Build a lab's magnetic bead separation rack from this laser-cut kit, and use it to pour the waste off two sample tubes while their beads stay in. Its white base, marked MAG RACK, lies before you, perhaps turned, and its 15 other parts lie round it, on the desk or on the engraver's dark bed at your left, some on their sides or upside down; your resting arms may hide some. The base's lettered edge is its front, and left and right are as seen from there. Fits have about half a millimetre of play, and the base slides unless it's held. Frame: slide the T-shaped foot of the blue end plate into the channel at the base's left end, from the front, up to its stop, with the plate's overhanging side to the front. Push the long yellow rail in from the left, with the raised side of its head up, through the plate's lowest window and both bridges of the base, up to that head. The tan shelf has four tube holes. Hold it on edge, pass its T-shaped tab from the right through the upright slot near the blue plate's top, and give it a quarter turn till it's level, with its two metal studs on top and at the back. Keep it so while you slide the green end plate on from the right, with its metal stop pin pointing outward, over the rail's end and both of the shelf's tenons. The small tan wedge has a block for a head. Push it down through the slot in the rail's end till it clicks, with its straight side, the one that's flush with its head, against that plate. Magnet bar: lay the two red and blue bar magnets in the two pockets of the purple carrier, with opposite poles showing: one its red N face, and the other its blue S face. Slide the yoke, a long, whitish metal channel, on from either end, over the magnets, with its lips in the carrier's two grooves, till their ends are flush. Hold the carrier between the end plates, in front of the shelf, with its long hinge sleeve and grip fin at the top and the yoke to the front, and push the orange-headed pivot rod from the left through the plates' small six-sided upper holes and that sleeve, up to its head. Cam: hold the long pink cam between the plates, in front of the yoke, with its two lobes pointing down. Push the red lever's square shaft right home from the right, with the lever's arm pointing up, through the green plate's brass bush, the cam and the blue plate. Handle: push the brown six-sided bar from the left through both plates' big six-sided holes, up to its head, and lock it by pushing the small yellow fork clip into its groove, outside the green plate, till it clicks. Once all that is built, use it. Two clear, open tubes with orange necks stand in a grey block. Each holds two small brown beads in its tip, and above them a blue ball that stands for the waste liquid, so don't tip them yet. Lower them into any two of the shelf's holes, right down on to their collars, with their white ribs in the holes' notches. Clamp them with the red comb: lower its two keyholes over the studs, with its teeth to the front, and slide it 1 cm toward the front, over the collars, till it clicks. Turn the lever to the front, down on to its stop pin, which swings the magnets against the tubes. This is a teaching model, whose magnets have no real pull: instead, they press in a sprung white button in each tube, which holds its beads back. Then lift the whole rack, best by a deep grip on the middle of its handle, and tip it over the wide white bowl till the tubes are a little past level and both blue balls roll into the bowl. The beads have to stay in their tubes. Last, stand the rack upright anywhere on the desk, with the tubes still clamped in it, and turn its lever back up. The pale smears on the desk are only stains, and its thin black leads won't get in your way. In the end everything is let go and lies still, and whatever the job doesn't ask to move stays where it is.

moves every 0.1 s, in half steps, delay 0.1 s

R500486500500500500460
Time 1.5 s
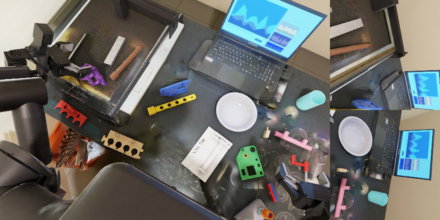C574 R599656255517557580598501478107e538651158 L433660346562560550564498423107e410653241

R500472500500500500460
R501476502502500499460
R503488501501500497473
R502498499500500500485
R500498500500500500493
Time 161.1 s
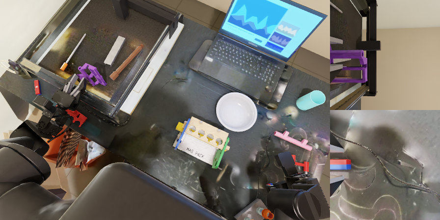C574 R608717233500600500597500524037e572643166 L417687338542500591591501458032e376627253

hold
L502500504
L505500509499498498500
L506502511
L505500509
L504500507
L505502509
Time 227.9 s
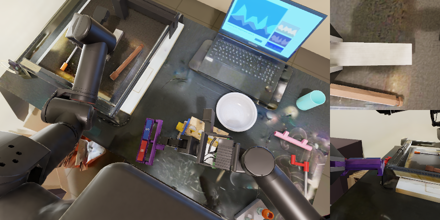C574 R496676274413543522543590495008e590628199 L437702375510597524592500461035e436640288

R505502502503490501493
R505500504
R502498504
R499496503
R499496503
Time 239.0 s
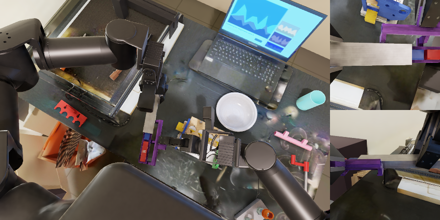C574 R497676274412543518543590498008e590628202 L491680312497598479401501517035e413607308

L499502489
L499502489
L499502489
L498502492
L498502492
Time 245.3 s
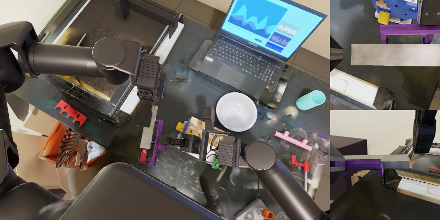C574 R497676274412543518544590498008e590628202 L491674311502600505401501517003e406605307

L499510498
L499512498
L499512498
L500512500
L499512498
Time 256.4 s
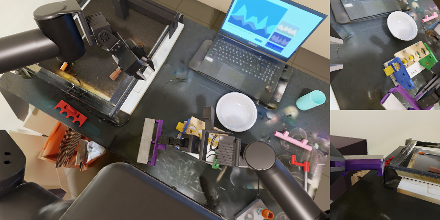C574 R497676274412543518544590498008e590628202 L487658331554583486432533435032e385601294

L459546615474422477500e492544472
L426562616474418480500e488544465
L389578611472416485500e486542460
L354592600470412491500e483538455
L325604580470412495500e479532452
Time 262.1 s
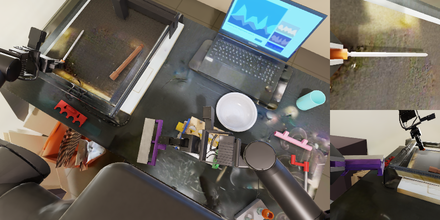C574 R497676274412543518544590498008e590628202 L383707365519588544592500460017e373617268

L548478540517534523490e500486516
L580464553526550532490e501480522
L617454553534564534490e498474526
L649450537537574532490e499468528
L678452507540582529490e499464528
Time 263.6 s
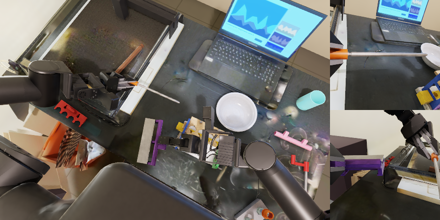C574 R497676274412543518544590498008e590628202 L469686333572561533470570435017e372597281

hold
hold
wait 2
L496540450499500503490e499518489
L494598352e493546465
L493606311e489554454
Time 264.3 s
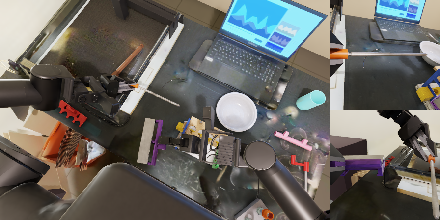C574 R497676274412543518544590498008e590628202 L470690326572560535469573439017e372598280

L496560378490500498490e494530472
L498516467
hold
hold
hold
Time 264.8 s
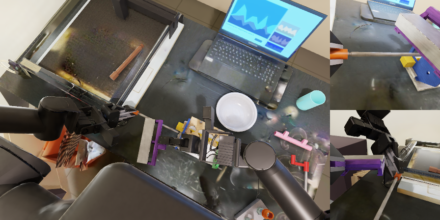C574 R497676274412543518544590498008e590628202 L469701306572561533469571436017e371604275

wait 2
R531462506
R560426511
R584410521
R585412516
R582424513501496493493
R576432512499490489493
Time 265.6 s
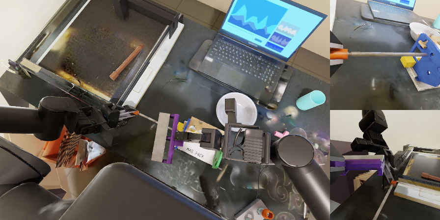C574 R512659276411543516543590497008e598617201 L469701307572561533469571436017e371604275

R560450511498482483493
R548466509497476477493
R535474506496470475493
R532478508499470476493
R529482507499470478493
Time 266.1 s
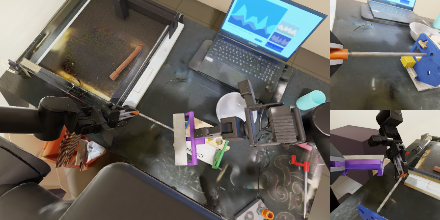C574 R525650275419558495558581505008e599604214 L469701307572561533469571436017e371604275

R528484506499470478493e478440570
R523488506502470478493e478424566
R523488506504468478493
R524490503504466478493
R522492502507466478493
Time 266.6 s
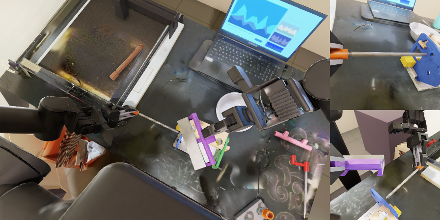C574 R531648275435572474568570523008e594588230 L469701307572561533469571436017e371604275

R520496499509466479493
R515500494510466481493
R512504493510468481493
R511506494513468482493e485454510
R509512495516468483493e488448507
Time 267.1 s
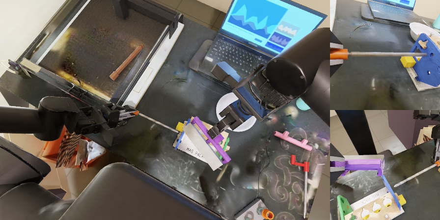C574 R535648275456583465569556546008e589577237 L469701307572561533469571436017e371604275

R513514495517468482493
R510518493518470483493
R505522493521472484493
R502528495523474483493e495466498
R499532494525476482493e493462499
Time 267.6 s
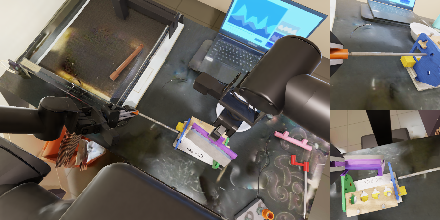C574 R537653274479593471560536572008e588570237 L469701307572561533469571436017e371604275

R501540493526478481493
R493546490527480483493
R486548487521484489493
R484544488514490492493e490502510
R486536491511494494493e486496512
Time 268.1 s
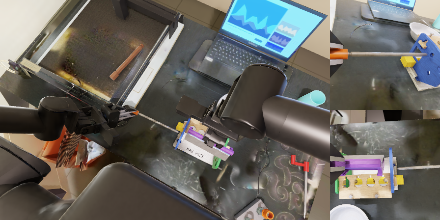C574 R536663273497600492548509587008e587568238 L469701307572561533469571436017e371604275

R495526496508494494493
R495522496507496496493
R493520495505496497493
R495514496
R496510497
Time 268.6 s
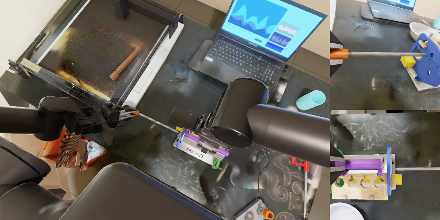C574 R534671272501600500544500590008e585570240 L469701307572561533469571436017e371604275

R500510500
R500512500
R500512500
R501512502
R502508504
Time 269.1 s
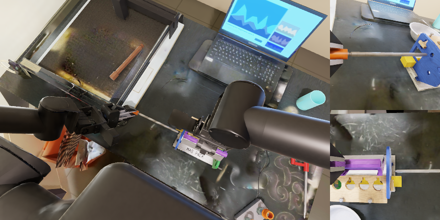C574 R533673271501600499544500590008e584571240 L469701307572561533469571436017e371604275

R501504502
hold
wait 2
R501506502
R501510502
R501512502
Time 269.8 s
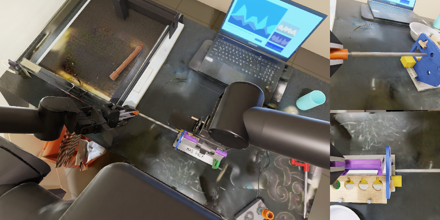C574 R533675271501600500544500590008e584572241 L469701307572561533469571436017e371604275

R501510502
R501508502
R501508502
R501510502
R500510500
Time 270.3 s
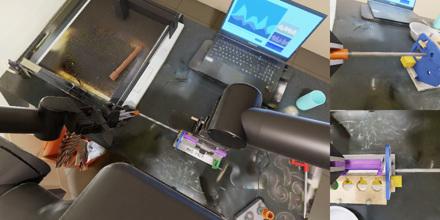C574 R533677271501600500544500590008e584574241 L469701307572561533469571436017e371604275

R496506502
R494504506
R494502506
R496504502
R498508501503500501493
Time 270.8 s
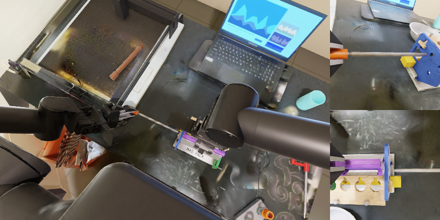C574 R533678272501600500544500590008e583575242 L469701307572561533469571436017e371604275

R498510501
R500506500
R500506500
R502508499
R504510498
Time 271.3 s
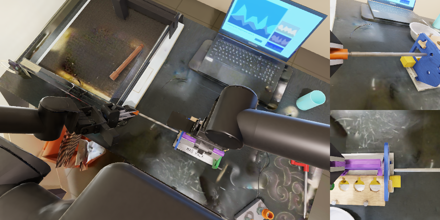C574 R533680272501600501544499590008e583576242 L469701307572561533469571436017e371604275

R504510498501500502493e511516492
R504506498e511514492
R498506496
R499508498
R500510500
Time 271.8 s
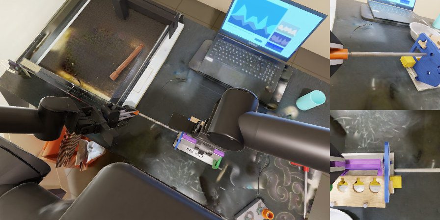C574 R533682272500600501544499590008e585579241 L469701307572561533469571436017e371604275

R500510500
R500510500
R501510502
R501510502
R500510500
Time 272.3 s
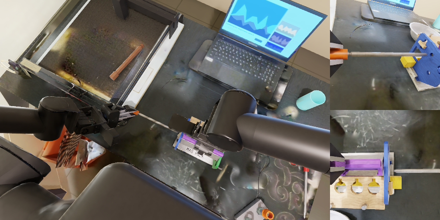C574 R533685272500600501544499590008e584580241 L469701307572561533469571436017e371604275

R500510500
R500510500
R500510500e503516496
R500510500e504518495
R500510500
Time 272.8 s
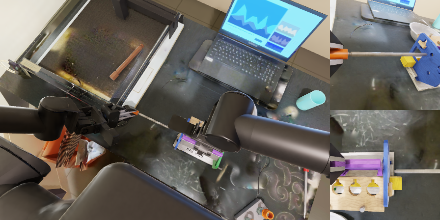C574 R533687272501600501544499590008e584583241 L469701307572561533469571436017e371604275

R500510500
R500508500
R500510500
R501510502
R501512502
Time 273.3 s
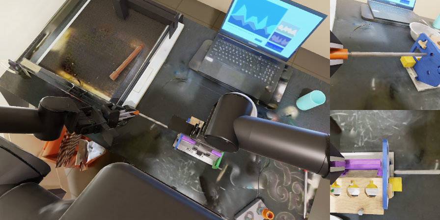C574 R533690272500600501544499590008e584585241 L469701307572561533469571436017e371604275

R501510502
R500508500
R500510500
R500510500
R501512497
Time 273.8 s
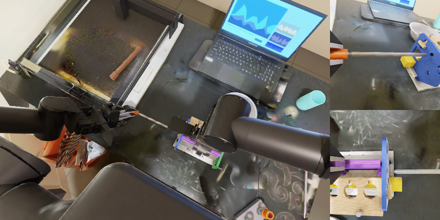C574 R533692272501600501544499590008e584586241 L469701307572561533469571436017e371604275

R500510500e503518494
R500510500e503518494
R498508501
R502508504
R503508505
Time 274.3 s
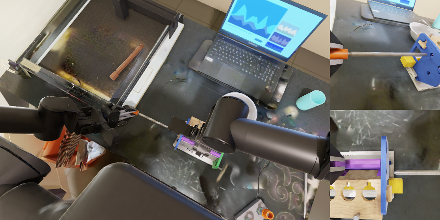C574 R533694272500600501544499590008e584589241 L469701307572561533469571436017e371604275

R503508505
R503508505
R502508504
R503508505
R504506507
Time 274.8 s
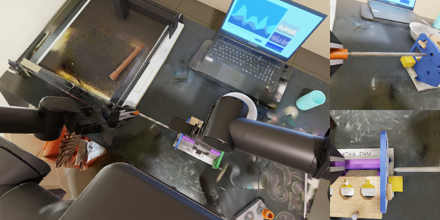C574 R534696273500600501544499590008e583590241 L469701307572561533469571436017e371604275

R505504509
R505504509
R504504507e504510495
R502502504e503510494
hold
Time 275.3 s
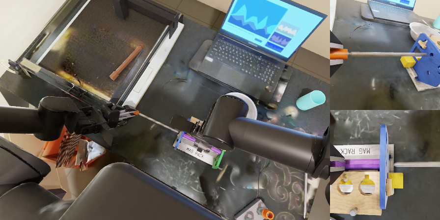C574 R535698275501600501544499590008e583591241 L469701307572561533469571436017e371604275

hold
hold
hold
R502498499
R502496499499502503493
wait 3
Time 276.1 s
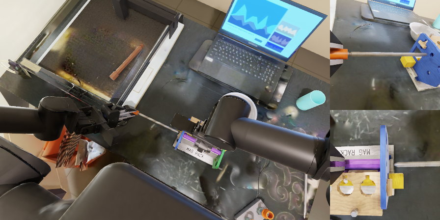C574 R535697274499600500545500589008e584592240 L469701307572561533469571436017e371604275

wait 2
L499498498
L500496496
L508498494
L513500491
L518500488
L519498490
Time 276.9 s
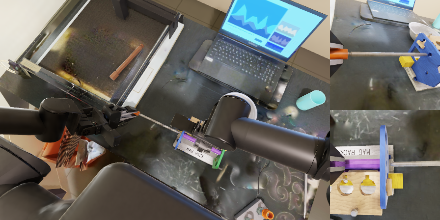C574 R535697275499600501545500589008e584592240 L471701305572561533469571436017e371605274

L519498490
L519498490
L519498490499502498490
L519498490498504496490
L519498490
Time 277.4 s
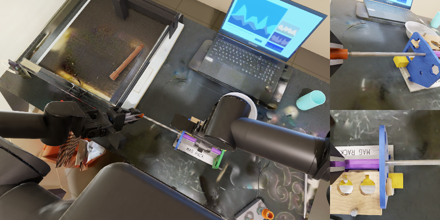C574 R535697275499600501545500589008e584591240 L475701303572561532469570436017e372609273

L521498489501500502490
L522498486
L520498487
L518500488
L518500488
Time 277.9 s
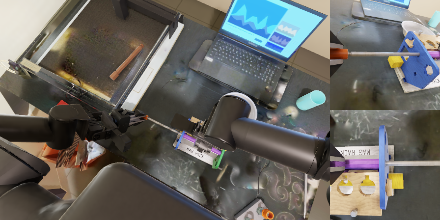C574 R535697274499600500545500590008e584592240 L479700302572561533469571436017e373612272

L520498487498498496490
L520498487
L521498489500500500490
L521498489501502502490
L521498489
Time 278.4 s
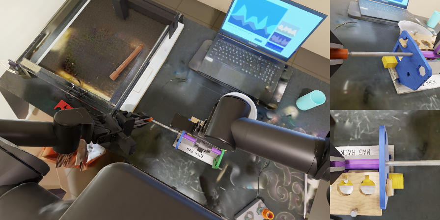C574 R535697275499600501545500590008e584591240 L483701299572561533469570436017e374617270

L518498488498502496490
L518498488
L520498487500498500490
L524498485
L522498486
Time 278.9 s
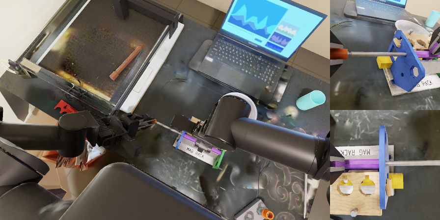C574 R535697274500600501545500589008e584591240 L488701297571561534469571436017e376621268

L522496486498506496490
L523494483498508496490
L525494482500504500490
L523496483502498504490
L521498484499496498490
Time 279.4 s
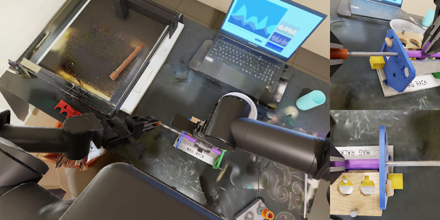C574 R535697275499600501545500589008e584591240 L492700295572561533468571437017e378624267

L519498485
L520498487
L524496485500504500490
L521496484
L519496485
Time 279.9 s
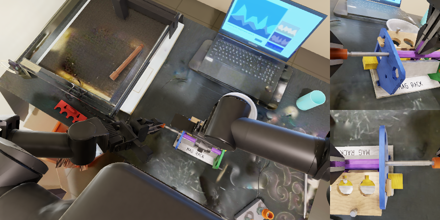C574 R535697275499600501545500589008e584591240 L497700293572561533469571437017e381629265

L521498484499498498490
L522498486
L522496486
L520496487
L518496488
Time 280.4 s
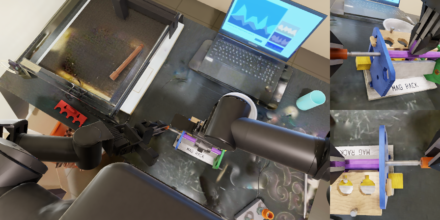C574 R535697275499600501545500589008e584591240 L500700291571561534469571436017e383632263

L517496489499506498490
L517496489499508498490
L515498490500504500490
L512498489501496502490
L512498489499492498490
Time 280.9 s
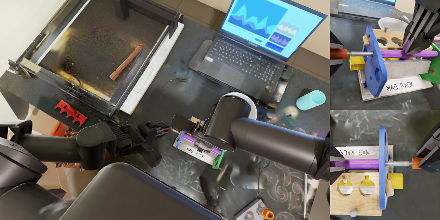C574 R535697275499600501545500590008e584591240 L504700289571562533468571437017e386634263

L512498489496498493490
L512498489497504495490
L511496492501506502490
L511496492504506507490
L510498490
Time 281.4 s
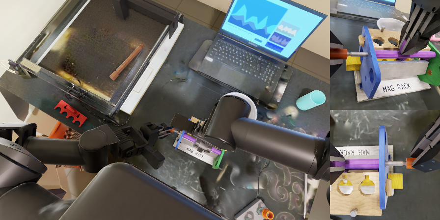C574 R535697275499600501545500589008e584591240 L506700288571562534468571437017e387636262

L512498489497498495490
L512498489493496488490
L511498492495496491490
L510498493501502502490
L508498494
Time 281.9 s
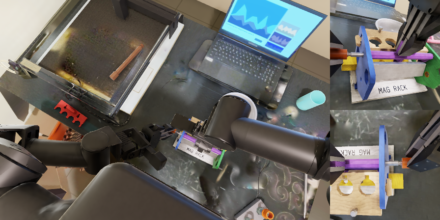C574 R535697275499600501545500590008e584591240 L508700287572560534471571436017e388638261

L504498495
L503498496
L503498496
L503498496
L503498496
L503498496
L503498496
hold
hold
L499498498
L499498498498500501490
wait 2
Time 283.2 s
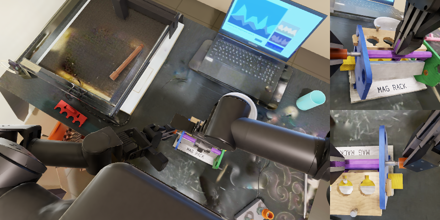C574 R535697274499600500545500590008e584591240 L508700287571562533469570436017e389638261

L504500498
L507500496
L509500495
L509500495
L509500495
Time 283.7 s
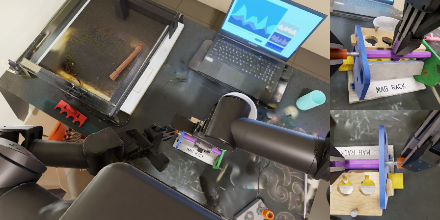C574 R535697274499600500545500590008e584591240 L509700286571562533469570436017e390639261

L507500496
L507500496
L509500495
L511500494
L511500494
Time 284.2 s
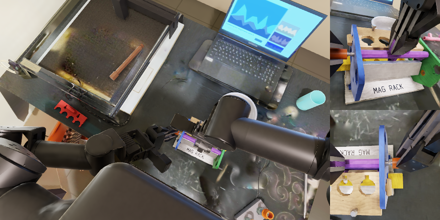C574 R535697274499600500545500590008e584591240 L511700285571562533469570436017e391640260

L511500494
L507498496
L507498496
L509498495
L511500492
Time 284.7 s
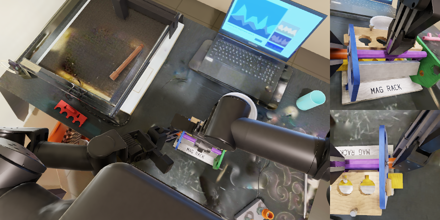C574 R535697274499600501545500590008e584591240 L512700285571562533469570436017e393641260

L511500492
L512498493
L509498495
L506498494
L506498494
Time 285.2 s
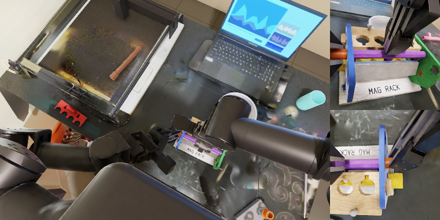C574 R535697274500600500545500589008e584591240 L514700284571562534469570436017e394642260

L506498494
L506498494
L504498495
L504498495
L504498495
L504498495
R498500501 L503498496
R501500502 L499498498500500500490
hold
R501500502502500499517 L499498498500500500517
R501500502502500499517 L501498497500500500517
R499500498500500500513 L499500498500500500514
R499500494 L495506503
